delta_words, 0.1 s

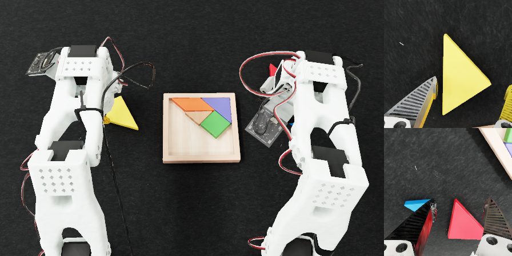R 149 500 272, 0 99 10, -79 -6 61, 39. L -116 515 276, -1 100 -1, 29 1 96, 56. Camera 540, 3 90 43, 100 -3 0

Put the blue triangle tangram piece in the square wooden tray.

R right 38 down 9 near 11 tipaway 1 ccw 1 tipright 1 close 1 L up 2 away 1 tipaway 0 open 1
